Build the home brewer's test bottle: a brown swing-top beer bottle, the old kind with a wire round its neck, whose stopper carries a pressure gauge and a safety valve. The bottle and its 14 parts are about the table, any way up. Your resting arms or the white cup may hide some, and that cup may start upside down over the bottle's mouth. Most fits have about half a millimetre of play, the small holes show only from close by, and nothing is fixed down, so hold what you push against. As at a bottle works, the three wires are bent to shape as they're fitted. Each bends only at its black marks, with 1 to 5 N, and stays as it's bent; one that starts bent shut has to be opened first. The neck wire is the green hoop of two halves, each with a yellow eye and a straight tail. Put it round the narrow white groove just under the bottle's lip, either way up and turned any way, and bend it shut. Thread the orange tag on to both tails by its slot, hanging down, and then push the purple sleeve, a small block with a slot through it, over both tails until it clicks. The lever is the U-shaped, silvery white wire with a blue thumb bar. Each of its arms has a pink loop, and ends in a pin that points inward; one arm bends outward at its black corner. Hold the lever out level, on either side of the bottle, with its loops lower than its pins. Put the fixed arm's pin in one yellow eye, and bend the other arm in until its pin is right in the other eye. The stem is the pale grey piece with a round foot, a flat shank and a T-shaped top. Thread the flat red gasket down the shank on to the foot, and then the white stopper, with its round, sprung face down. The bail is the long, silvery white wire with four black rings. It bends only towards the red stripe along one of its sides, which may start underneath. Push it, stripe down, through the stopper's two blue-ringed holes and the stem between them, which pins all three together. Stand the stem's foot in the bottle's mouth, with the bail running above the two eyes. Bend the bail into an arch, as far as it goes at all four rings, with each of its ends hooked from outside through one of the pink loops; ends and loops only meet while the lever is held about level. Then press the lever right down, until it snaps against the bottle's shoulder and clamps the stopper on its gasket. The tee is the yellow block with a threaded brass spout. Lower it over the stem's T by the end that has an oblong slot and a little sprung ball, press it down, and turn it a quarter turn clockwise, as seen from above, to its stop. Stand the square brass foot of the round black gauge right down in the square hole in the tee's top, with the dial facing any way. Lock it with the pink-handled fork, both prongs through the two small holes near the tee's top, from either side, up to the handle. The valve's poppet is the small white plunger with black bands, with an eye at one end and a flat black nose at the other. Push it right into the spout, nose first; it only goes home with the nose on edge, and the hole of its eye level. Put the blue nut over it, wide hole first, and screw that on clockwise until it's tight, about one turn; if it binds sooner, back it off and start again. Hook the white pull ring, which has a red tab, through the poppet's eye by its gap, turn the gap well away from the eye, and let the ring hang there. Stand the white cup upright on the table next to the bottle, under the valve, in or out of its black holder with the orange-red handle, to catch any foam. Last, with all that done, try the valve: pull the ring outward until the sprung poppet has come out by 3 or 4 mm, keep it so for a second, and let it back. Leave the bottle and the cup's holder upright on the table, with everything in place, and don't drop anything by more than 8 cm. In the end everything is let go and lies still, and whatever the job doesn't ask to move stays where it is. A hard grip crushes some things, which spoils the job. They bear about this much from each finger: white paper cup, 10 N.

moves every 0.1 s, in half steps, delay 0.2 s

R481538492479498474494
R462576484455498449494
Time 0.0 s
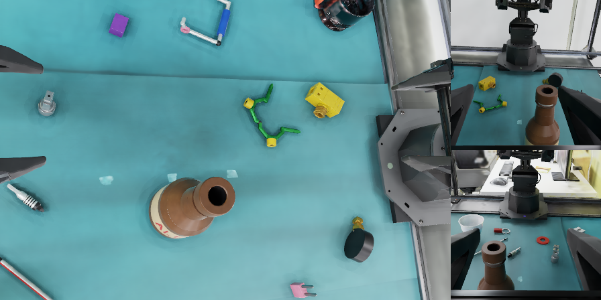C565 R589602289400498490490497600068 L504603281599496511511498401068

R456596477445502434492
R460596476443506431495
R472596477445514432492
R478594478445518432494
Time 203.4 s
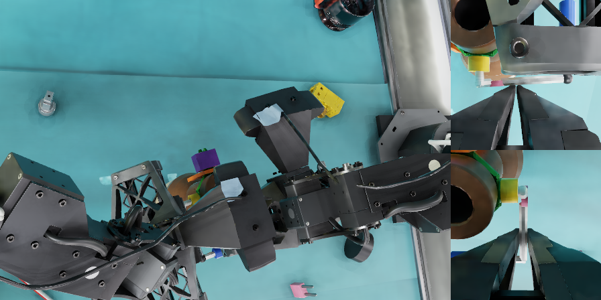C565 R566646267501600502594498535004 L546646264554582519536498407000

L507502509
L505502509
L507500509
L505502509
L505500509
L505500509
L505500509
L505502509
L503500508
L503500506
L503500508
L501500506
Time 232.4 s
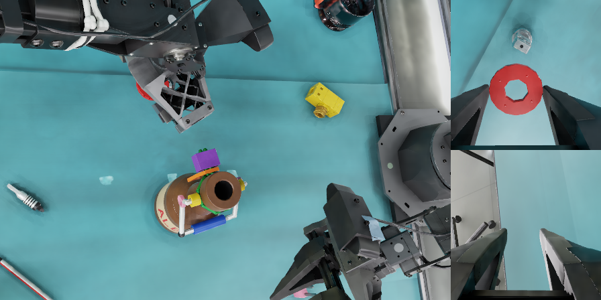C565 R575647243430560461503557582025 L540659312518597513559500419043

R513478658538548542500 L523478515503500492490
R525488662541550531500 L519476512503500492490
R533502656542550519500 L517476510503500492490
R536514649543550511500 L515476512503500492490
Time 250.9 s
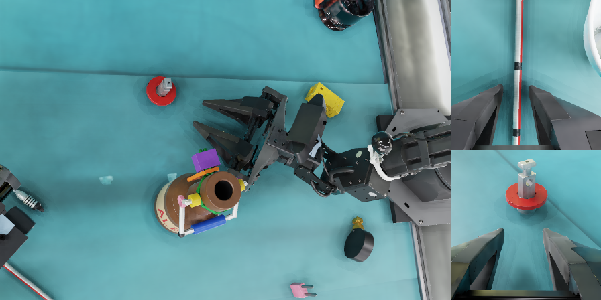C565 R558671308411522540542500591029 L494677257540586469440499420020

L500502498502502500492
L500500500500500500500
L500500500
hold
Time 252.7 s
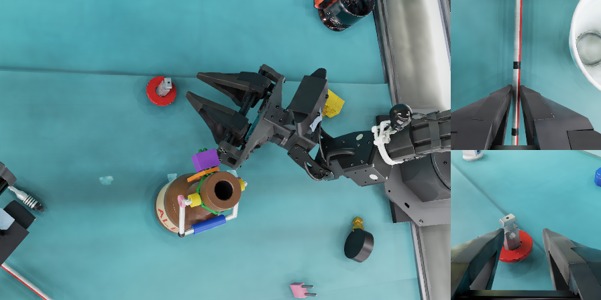C565 R551660317413516547549511586029 L493668257539587468442496418005

R486448591439522502500 L546412521499498488496
R495458584428520496500 L561412533498494486496
R506454555412512497494 L579412553496488479496
R515444530400504497494 L591412568495486473496
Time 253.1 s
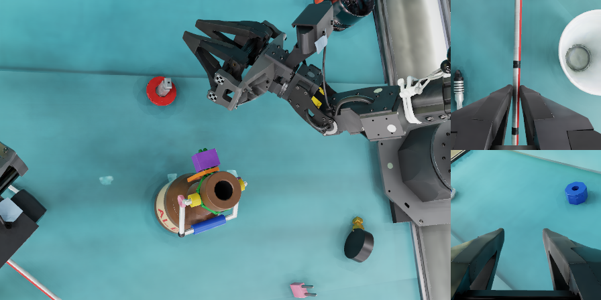C565 R548652333421530554561536570029 L496653258541585467440498420005

R524416499401492501494 L606416598495482467496
R529394477409486504500 L618416621496480463496
R531380457429480508500 L604428632500478464496
R532378449444480512500 L589436630502476466496
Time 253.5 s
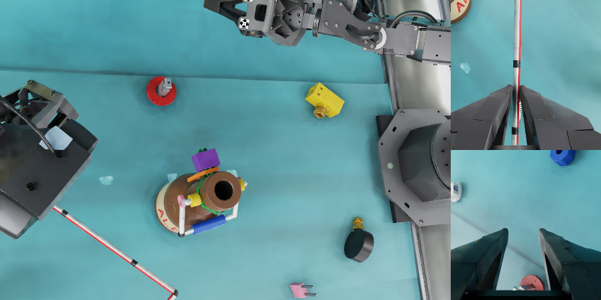C565 R554642336424561524565568533022 L514639274557576470448506415005

R526380444462478514500 L573442629505478468496
R520384444474478513500 L564444634507478469496
R523376434482476516500 L551446640509476469496
R528366425486472519500 L541448643511476471496
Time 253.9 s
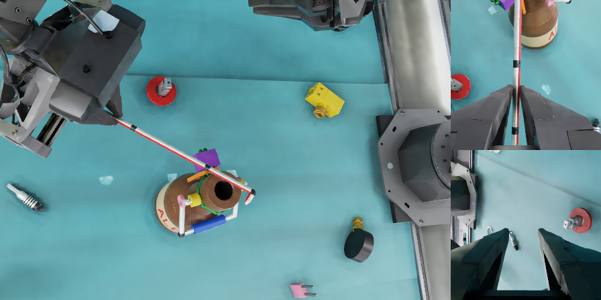C565 R560624327420560497558579518022 L526632296573566480460516410005

R519402450492480515500 L528450648513474473496
R506446481497490510500 L520450649515474473496
R498474500 L513460600510482481496
R494480503 L509468551505492488496
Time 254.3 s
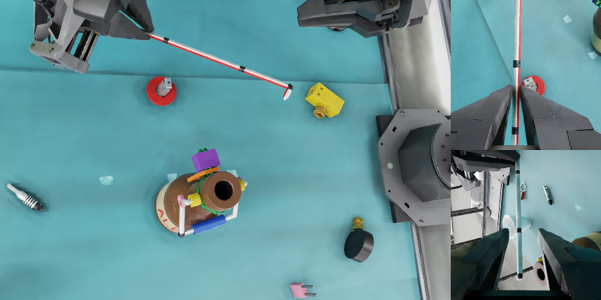C565 R564610317417554484551584519022 L530628317582557493473526407005

R494480503 L508472517503498492496
R493482505 L507474509503500494496
R496488504 L507474509503500494496
R496492502 L507474509503500494496
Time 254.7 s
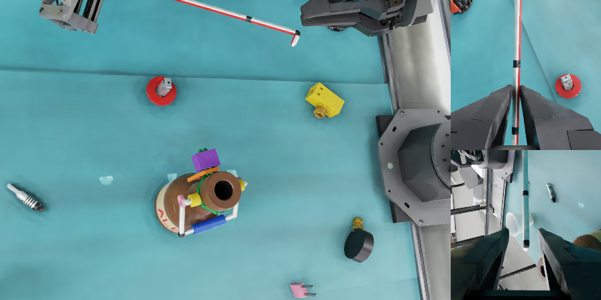C565 R564609317417553483550584519022 L531627325584554499480529407005

R498496502 L505480507
L502488504
L500492504
L500494502
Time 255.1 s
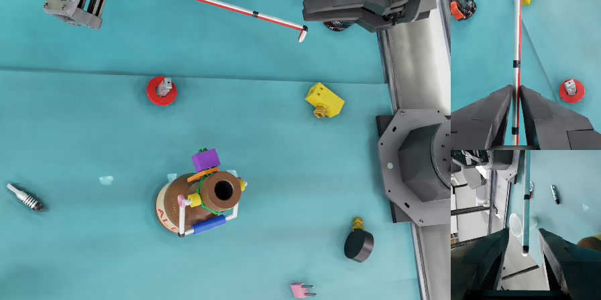C565 R564607317416552483549585520022 L532624326585552499480531407005

L500496502
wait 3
R496502500502498496500
R494504497507496493500
R492504497509496493500
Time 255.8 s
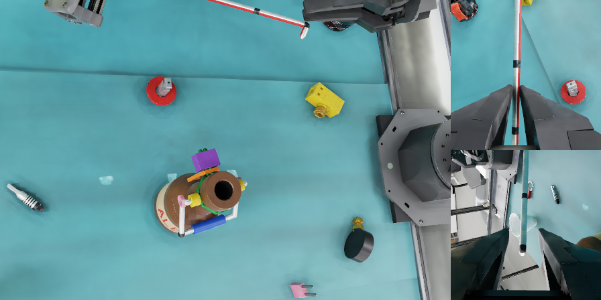C565 R564607317416552483549585520022 L532624326585552499480531407005

R489506493507496495500
R485510488504496496500
R481510492
R479510490
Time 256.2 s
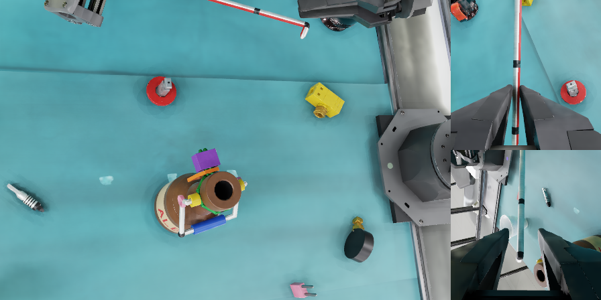C565 R563608318419556485552582525022 L532624326585552499480531407005

R481510492
R485508492
R485506492
R485506490
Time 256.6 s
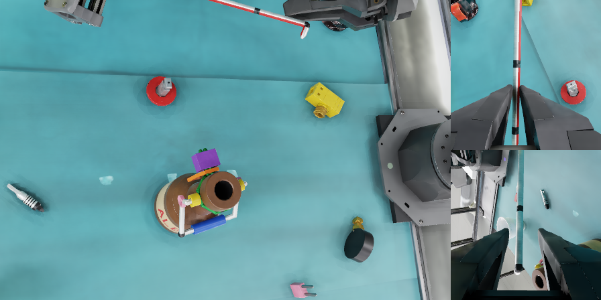C565 R560610317419557485552581525022 L532624326585552499480531407005

R485506490
R489504489
R493500491
R497498494
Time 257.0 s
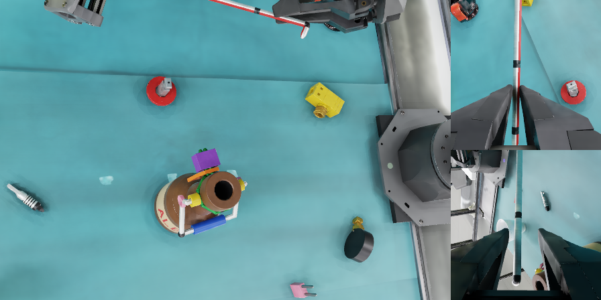C565 R558612317419557485552581525022 L532624326585552499480531407005

R499498494
R499498494
R499498492
R499498494
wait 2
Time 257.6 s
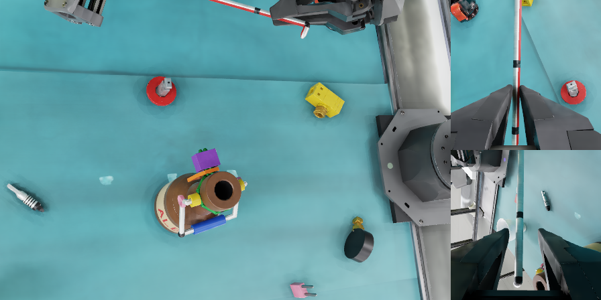C565 R557612316419557484552582525022 L532624326585552499480531407005

hold
R500500500500500500478
R500500498500500500478
R500500498500500500491
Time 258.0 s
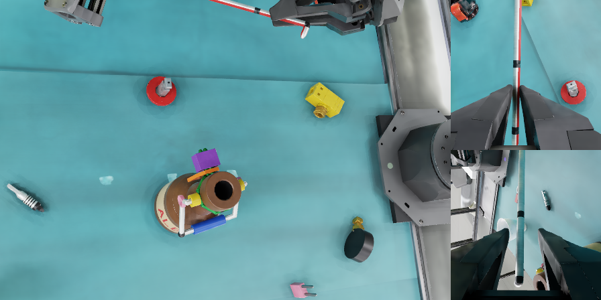C565 R557612316419557484552582525016 L532624326585552499480531407005

hold
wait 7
L500500500500500500514
L500498500500500500512
L500500500500500500508
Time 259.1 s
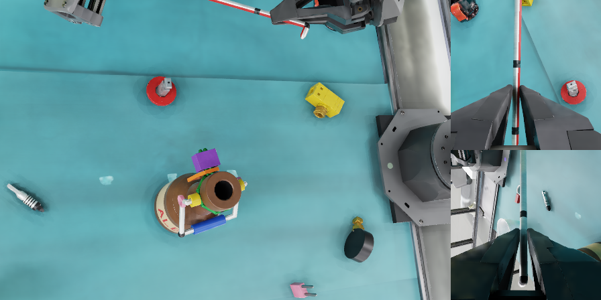C565 R557612316419557484552582526005 L532624326585552499480531407006

hold
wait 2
L492494499
L486490500
L476488501
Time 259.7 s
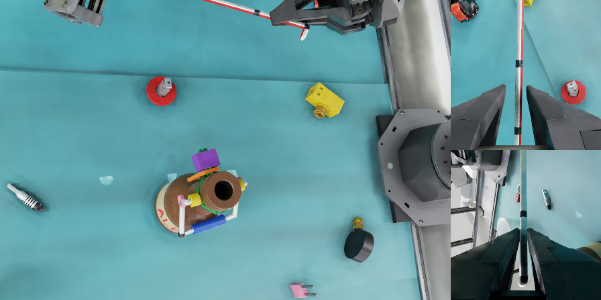C565 R557612316419557484552582526005 L532623326586552499480531407016

L467490505
L457486503
L452488501
L464496500
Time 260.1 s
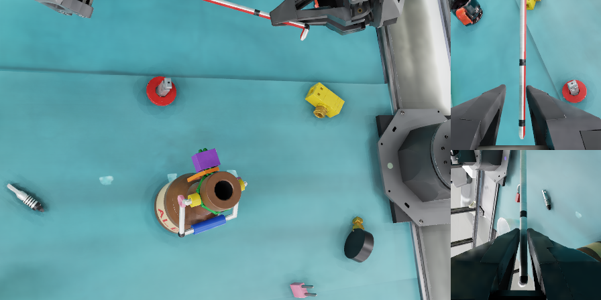C565 R557612316419557484552582526005 L527619326586550499480533408016

L482506500
L492514497
L494516499
L494516499
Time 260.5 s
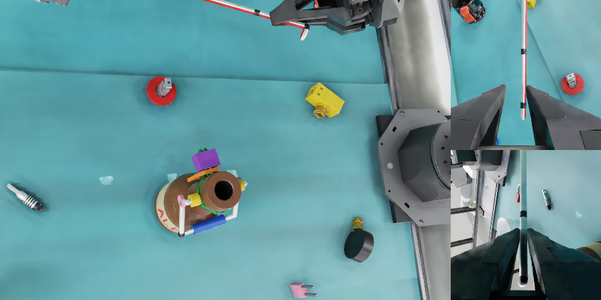C565 R557612316419557484552582526005 L524616326586550499480533408016

L494516499
L496512500
L498508500
L498506502
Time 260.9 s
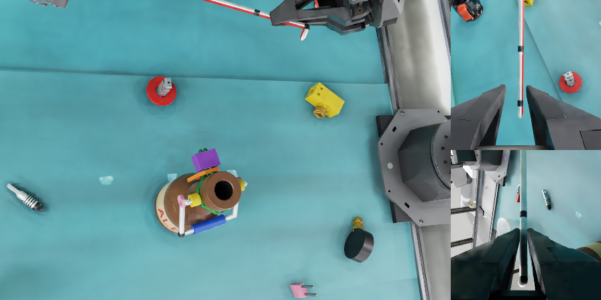C565 R557612316419557484552582526005 L523617326586551499480532407016

L500504502
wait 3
R505542525517506488496 L464536512491484511505
R511586549537512478496 L429572523482466522505
R513614566555510474496 L402590530477452526507
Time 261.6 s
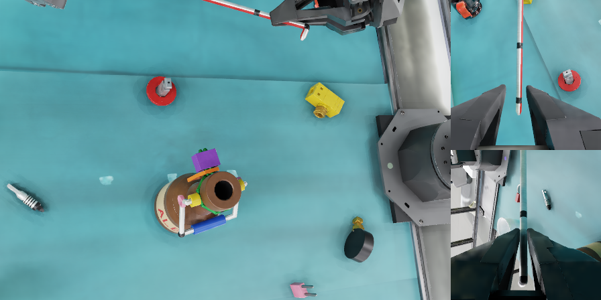C565 R557612317419557486553581526005 L522619326585552499481530407017

R513624566565504473496 L395592523477450526505
R505614547572490482496 L392590514479450526507
R497602526577474490496 L390590508479450524505
R489588493573456498496 L387588500482450522507
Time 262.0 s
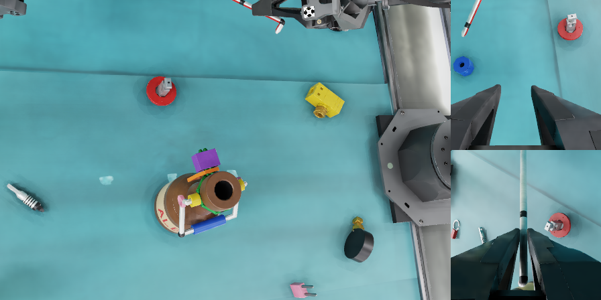C565 R560629328428568511565561545005 L506635330574566513505513401025

R485580468568446499496 L384588494482448522505
R489570455560448502496 L385586484484448522507
R493554449542454505496 L427556486490468515505
R498560429548440505496 L426554482493470513500
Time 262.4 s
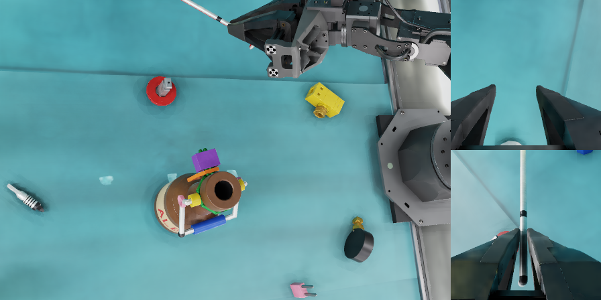C565 R557645327424561522547528584005 L484653329556579526541501409034

R505568402549426507496 L410566472488460515505
R513572379543422509496 L389578464486450517505
R518564389527436507496 L426552474493468511500
R524558410517450506496 L467524488497488508500
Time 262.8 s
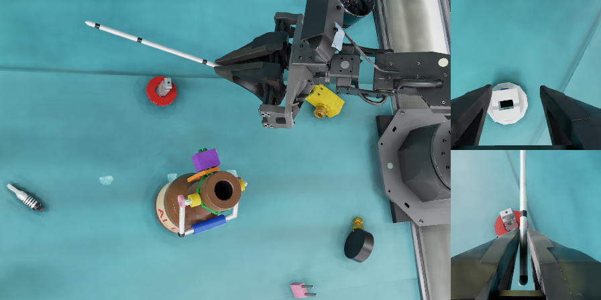C565 R557653316416553510516507598005 L471662326545584531559498419039

R520566446508470503496 L492508495
R513578469502486500496 L498504496
R510558485 L498504498
R509532489 L498504498
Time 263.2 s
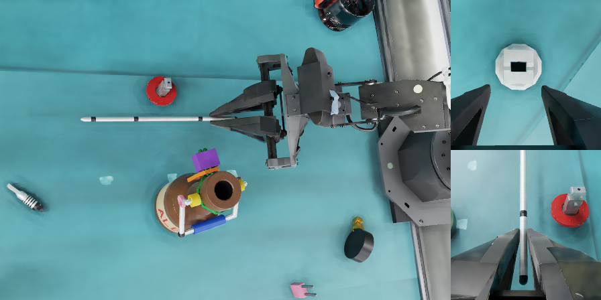C565 R559663302413549493489495599005 L465666324538586533568498426041

R509514491 L500504498
R509512493
R509510493
R509510493
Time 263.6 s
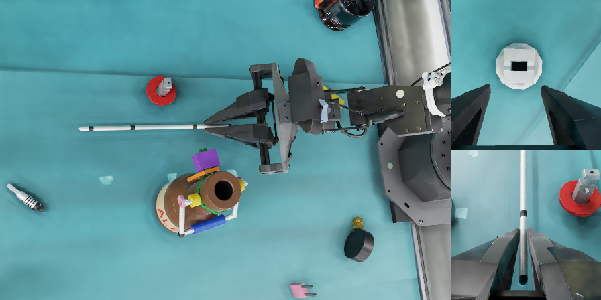C565 R559668302413549492489496599005 L465666324538586533567499426041

R507508493
R505504494
hold
hold
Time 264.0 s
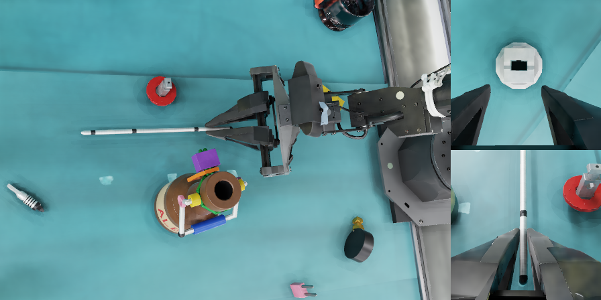C565 R560669301414550492488496599005 L465667324538587533567499426041

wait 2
L504502500502500498500
L506504503
L510508505
L510510505
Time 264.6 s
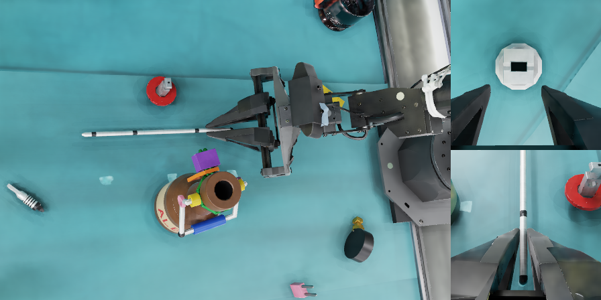C565 R560669301414550491488496599005 L465667324538586533567499425041

L511516507
L511518509
L507512507
L507512507
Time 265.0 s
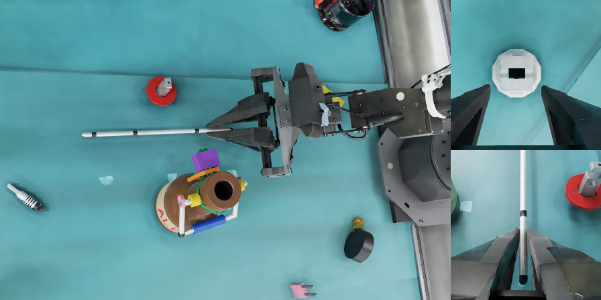C565 R560669301414550491488496599005 L466669325538586533566499425041

L507512507
L509514507500498498500
L508508505
L506508505
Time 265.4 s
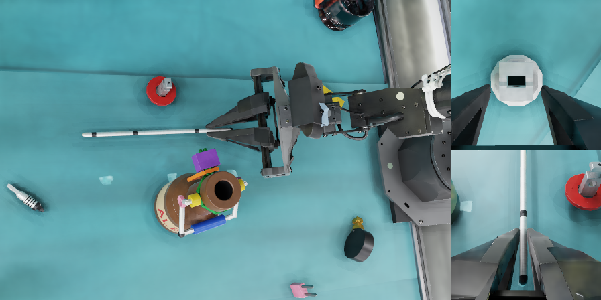C565 R560669301414550491488496599005 L468672326538586533566500425041

L506510505
L506512505
L506506505
L504502502
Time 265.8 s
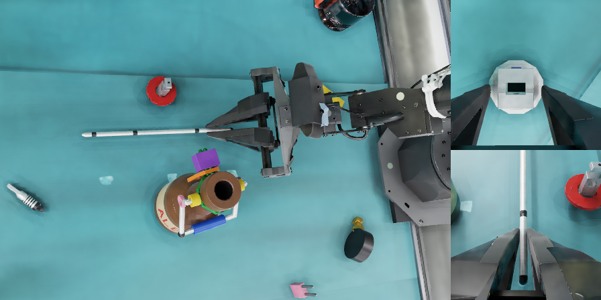C565 R560669301414550491488496599005 L468674326538586533566500425041

hold
hold
hold
hold
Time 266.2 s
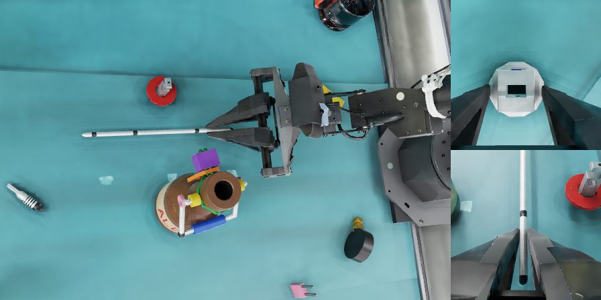C565 R560669301414550491488496599005 L469675327538586534567499426041

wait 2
L502500502500500498460
L500500500500500498460
L500500500500500500471
L498500500500500500473
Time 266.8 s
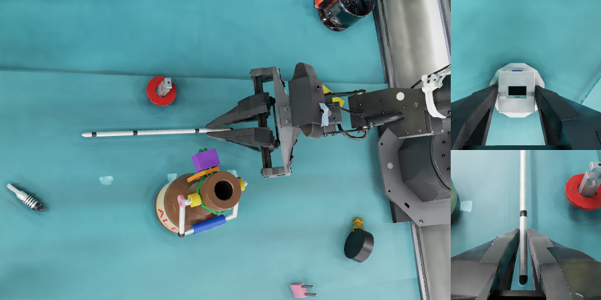C565 R560669301414550491488496599005 L469674327539586534567500426028

L496502498500500500473
L496502498500498500473
L496502498
L498502498
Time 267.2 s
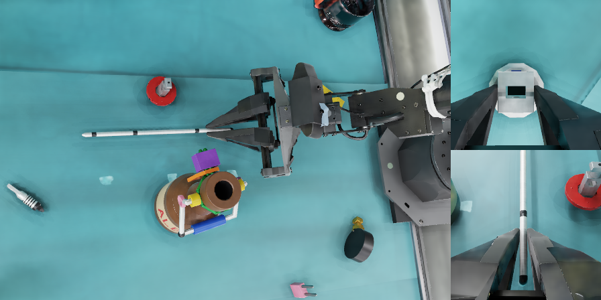C565 R560669301414550491488496599005 L469674327539585534566500425028

L496504496
L498502498
L504482500500502500490
L508460501
L537444510502514500490
L565430527508524499490
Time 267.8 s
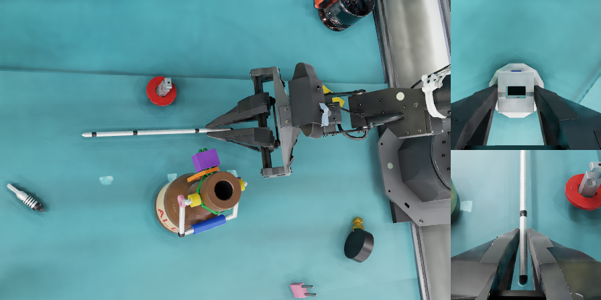C565 R560669301414550491488496599005 L469674326539586533568498427028

L608430528508536499490
L636432525508540497490
L652438510506542497490
L655444499506540497490
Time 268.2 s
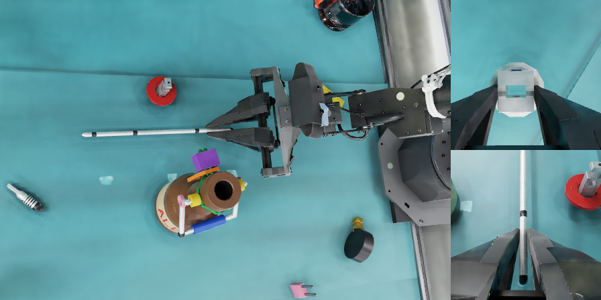C565 R560669301414550491488496599005 L481665328543586527558497418028

L667444480506540497490
L681444463507540495490
L681448447507540495490
L672454438509538495490
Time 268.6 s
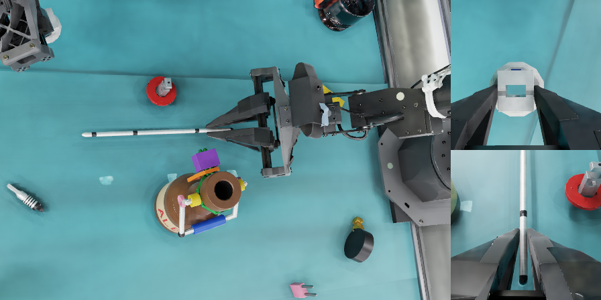C565 R560669301414550491488496599004 L507658325548586516536497407028

L641464445507528493490
L613472456507520493490
L592496488505510492490
L584516509505506492490
